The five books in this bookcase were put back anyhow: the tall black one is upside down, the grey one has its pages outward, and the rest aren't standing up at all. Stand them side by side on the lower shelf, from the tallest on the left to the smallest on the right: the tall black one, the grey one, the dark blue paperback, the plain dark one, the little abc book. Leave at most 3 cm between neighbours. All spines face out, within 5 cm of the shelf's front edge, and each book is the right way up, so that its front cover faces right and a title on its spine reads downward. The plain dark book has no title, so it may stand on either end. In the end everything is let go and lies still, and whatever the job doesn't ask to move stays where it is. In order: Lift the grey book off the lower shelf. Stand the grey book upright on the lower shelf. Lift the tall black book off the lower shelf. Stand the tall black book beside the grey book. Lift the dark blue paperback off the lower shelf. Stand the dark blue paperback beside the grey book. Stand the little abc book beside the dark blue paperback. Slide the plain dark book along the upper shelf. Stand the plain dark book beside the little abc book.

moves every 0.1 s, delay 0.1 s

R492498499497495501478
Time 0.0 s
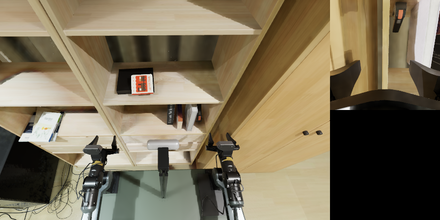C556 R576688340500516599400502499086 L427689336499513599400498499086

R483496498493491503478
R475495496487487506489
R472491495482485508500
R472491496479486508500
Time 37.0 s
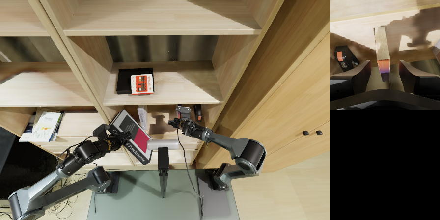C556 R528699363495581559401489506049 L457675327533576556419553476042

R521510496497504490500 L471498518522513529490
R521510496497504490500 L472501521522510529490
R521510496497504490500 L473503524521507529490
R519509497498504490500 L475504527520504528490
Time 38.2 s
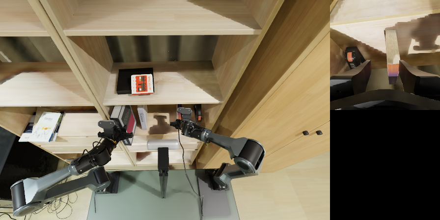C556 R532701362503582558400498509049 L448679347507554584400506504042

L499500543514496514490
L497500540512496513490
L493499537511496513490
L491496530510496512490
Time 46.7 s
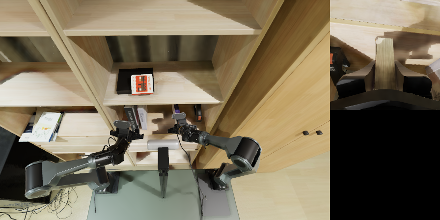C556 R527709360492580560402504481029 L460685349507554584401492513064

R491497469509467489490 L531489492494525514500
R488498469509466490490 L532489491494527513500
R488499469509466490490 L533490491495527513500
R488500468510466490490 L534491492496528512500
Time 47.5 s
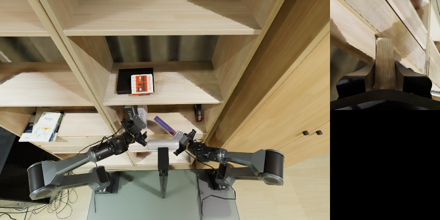C556 R523705340463571560437529428029 L473682345524571567433462564064

R493504485505485495490 L537487494499529505500
R494504488503488496490 L537486494499529504500
R495505493502492497490 L537486495499529503500
R496505496500496497490 L537486495499529503500
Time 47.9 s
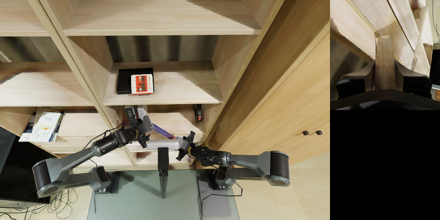C556 R522705335456569558450535421029 L481682343531578555463457582064

R496506498499498497490 L535488495499529502500
R496505498 L534488495499530502500
R497505498 L533488495499531501500
R497505498 L533488495498531499500
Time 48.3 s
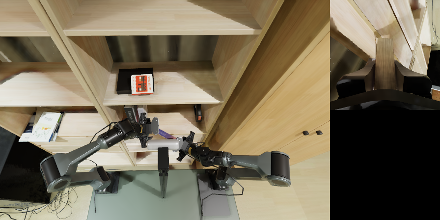C556 R522705335455569557453536420029 L487682342535585540500457590064

R497505499 L531490495498529498500
R497503500 L529491495497527496500
R498501501 L526491496497523495500
L524491495497519493500
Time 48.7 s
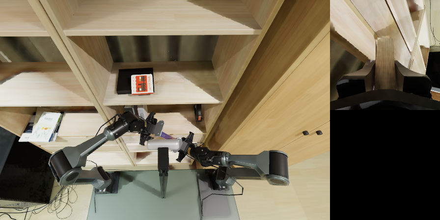C556 R522706334456570556454536419029 L491685341536590524535463586064

L522489496497513492500
L521488496498509490500
L519486497498504489500
L518484497498500488500
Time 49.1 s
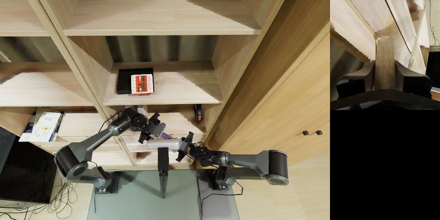C556 R521706334456570556454536419029 L493687340536592515551467579064

L518483497498498488500
L518483497498497488500
L518483498498497488500
L518483498498497488500
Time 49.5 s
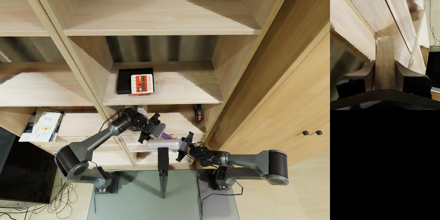C556 R521706334456570556454536419029 L493687340537592514553467578064

L516485498498497489500
L512488498498498491500
L508491498499498494500
L505494498499499496500
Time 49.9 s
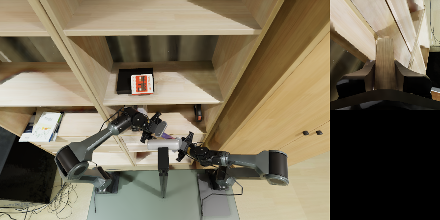C556 R521706334456570556454536419029 L496684340543589513549465580064

L502496499
L501498499
hold
hold
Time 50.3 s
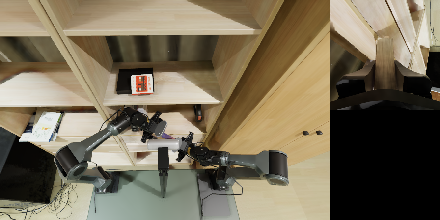C556 R521706334456570556454536419029 L497683340545588513547464581064

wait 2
L501506501
L502513501
L504523503
L505532503
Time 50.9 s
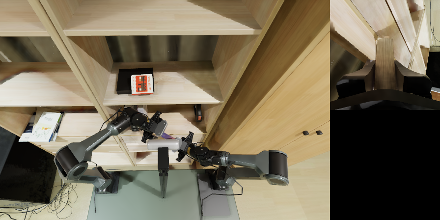C556 R521706334456570556454536419029 L498684340546587514546462580064

L507535504498501502500
L507534504498501502500
L506528503498501502500
L505523502
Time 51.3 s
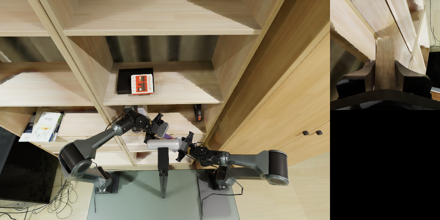C556 R521706334456570556454536419029 L500692342546588514546463581064

L502516500
L500512498
L499509496498502502500
L499509496498501502500
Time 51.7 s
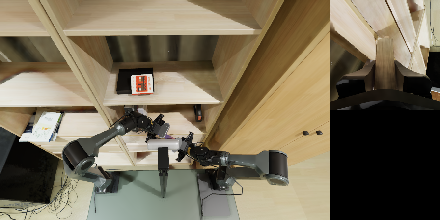C556 R521706334456570556454536419029 L501695343546587514546463581064

L498509496498501502460
L498508496499501502460
L499507497499501502467
L500504498499501501486
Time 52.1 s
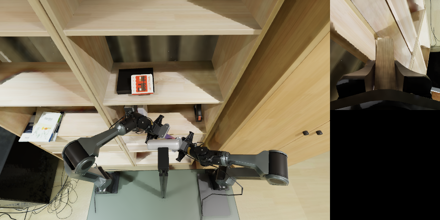C556 R522706335457570557453536419029 L501696343546588513546464581029

L500503499500501501489
L500502499500500501489
L500502499500500501489
L500502499
L500502499
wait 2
R503505499500500499529
R508510498499501497529
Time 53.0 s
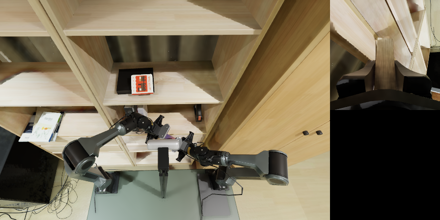C556 R522706335457570556453536419033 L501697342545588513547465581028

R512514498498503496519
R516519497497504495500 L501490503
R521516493497503494500 L501489504502500497490
R524512489498502494500 L501489504502500497490
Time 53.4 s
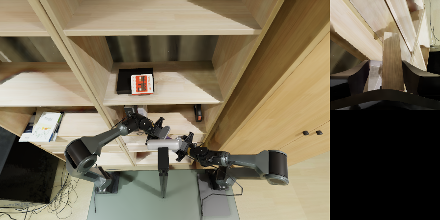C556 R522707334457571556453535419055 L500700341542590510548468581028

R528506485499501495500 L501490503502500497490
R532503483499502494500 L502492502
R539499481500502493500 L501496501
R544497479501503492500 L501498501
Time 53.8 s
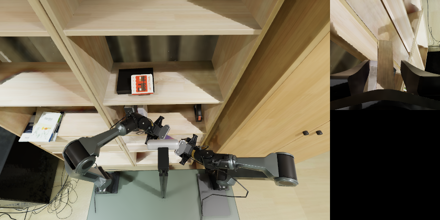C556 R527704329456570556453535419055 L500698342544589512548465581028

R546490491501506492500
R546484505502510492500
R539482513502510492500
R531482514502509493500
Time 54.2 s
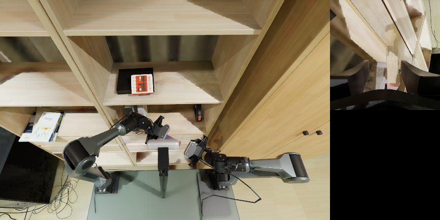C556 R538697327461570559449537422055 L501697342545589512548465581028

R523489512502507494500 L500498503504501502490
R517494509502506494500 L499496506508502504490
R511500506501504495500 L497494511515505509490
R507504504500502495500 L496492515520507512490
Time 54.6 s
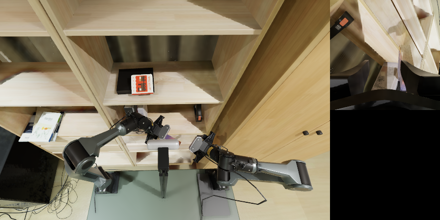C556 R545691330466570563444539427055 L500697343543589515550463578028

R505506503500501496500 L495490519525509515490
R504507502500500496500 L494488522528510517490
R502507501500500496500 L493486524530511519490
R501507501501500496500 L493485525531511519490
